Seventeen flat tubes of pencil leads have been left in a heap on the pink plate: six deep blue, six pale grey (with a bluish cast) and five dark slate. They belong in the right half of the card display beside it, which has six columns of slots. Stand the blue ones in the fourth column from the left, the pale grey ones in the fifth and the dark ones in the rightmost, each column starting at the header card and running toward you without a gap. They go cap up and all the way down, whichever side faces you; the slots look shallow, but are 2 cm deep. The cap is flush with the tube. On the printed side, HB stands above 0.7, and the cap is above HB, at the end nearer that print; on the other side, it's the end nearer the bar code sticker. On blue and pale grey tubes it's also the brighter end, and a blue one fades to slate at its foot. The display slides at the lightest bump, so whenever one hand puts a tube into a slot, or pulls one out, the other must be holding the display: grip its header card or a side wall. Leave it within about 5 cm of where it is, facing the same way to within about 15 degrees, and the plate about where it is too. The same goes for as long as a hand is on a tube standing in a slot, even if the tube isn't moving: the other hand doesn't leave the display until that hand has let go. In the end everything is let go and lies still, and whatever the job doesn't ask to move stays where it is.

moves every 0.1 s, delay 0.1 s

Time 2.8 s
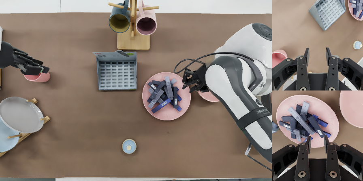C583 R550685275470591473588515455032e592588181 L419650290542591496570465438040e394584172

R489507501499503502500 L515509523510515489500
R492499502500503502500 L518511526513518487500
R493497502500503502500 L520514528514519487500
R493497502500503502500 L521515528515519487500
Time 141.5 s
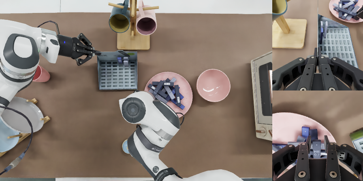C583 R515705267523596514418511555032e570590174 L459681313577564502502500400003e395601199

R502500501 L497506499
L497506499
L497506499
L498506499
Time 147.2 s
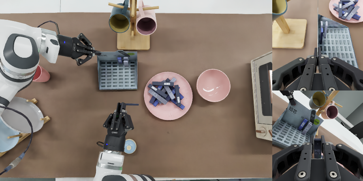C583 R484671260516522596580440500018e563588156 L459681313577564502502500400003e395601199

R498493502504500500490 L497506499
R499494501503500500490 L498506499
R499497501 L497506499
R499498500 L497506499
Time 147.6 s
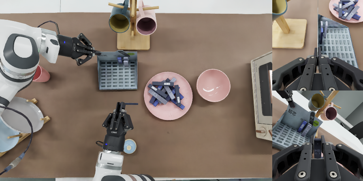C583 R484669261516520597581441499018e563588156 L459681313577564502502500400003e395601199

L498506499
L497506499
L497506499
L497506499
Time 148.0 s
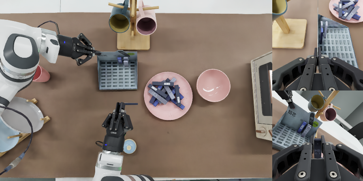C583 R484669260516519597580441498018e562588156 L459681313577564502502500400003e395601199

L497506499
L497506499
L497506499
R504497514502499507490 L497506499
R508493528504499514490 L497506499
R508495526503499513490 L498506499
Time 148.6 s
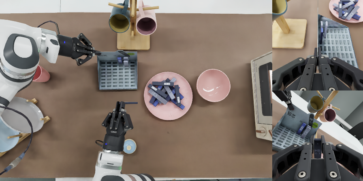C583 R484668262515517597582443497018e562588156 L459681313577564502502500400003e395601199

R511496532502498515490 L498506499
R511495536502497518490 L497506499
R509496527500497515490 L497506499
R512495531500497516490 L497506499
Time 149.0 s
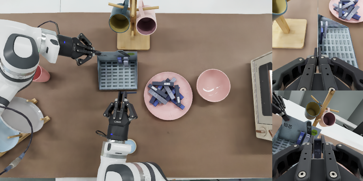C583 R486665272512514598590457495018e563588158 L459681313577564502502500400003e395601199

R512492534501497519490 L498506499
R509492526500497515490 L497506499
R511491530500497517490 L497506499
R511490533501496519490 L498506499
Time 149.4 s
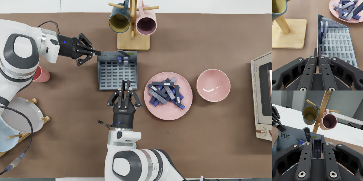C583 R489663282507512599596472496018e565588161 L459681313577564502502500400003e395601199

R509492525500497516490 L497506499
R511493530500497517490 L497506499
R511491534500496519490 L498506499
R508495536500497515490 L497506499
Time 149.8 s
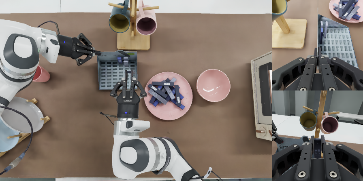C583 R492660290502510600599489499018e566588164 L459681313577564502502500400003e395601199

R506501537499498509490 L497506499
R501512533498499504490 L497506499
R497520529498499502490 L498506499
R495528522 L497506499
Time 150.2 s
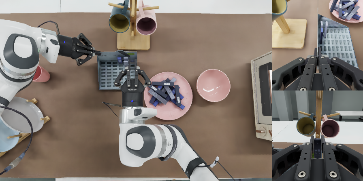C583 R495660300500509600600499500018e565589167 L459681313577564502502500400003e395601199

R496533518 L497506499
R497535514 L497506499
R498534512 L497506499
R499524510 L498506499
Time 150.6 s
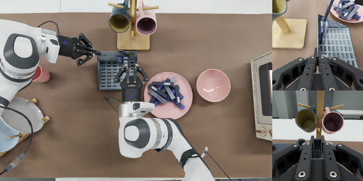C583 R494669304500509600600498500018e560594171 L459681313577564502502500400003e395601199

R499520509499500499490 L497506499
R498517509499500498490 L497506499
R499515508499501497490 L497506499
R500514508499501496490 L497506499
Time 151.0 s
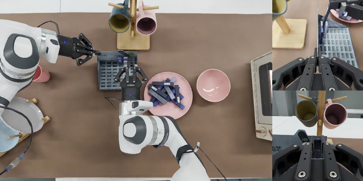C583 R493675305500509600600497501018e556597173 L459681313577564502502500400003e395601199

R500513508499501496490 L497506499
R501512508499501495490 L497506499
R501509507499502495490 L498506499
R502508507499502495490 L497506499
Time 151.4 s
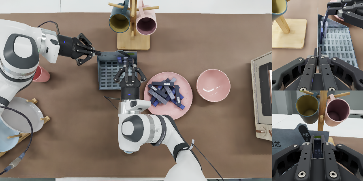C583 R492679306500509600600494501018e554600174 L459681313577564502502500400003e395601199

R503509506499502496490 L497506499
R503509505498502497490 L497506499
R504507504498502497490 L497506499
R504504504498502498490 L497506499
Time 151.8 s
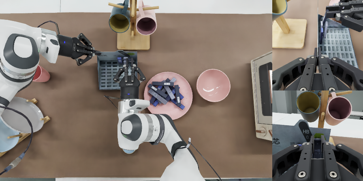C583 R492682307500508600600491501018e552601175 L459681313577564502502500400003e395601199

R504502504498502498490 L497506499
R504501503498502498490 L497506499
R504501503498502498490 L497506499
R504501503498502499490 L497506499
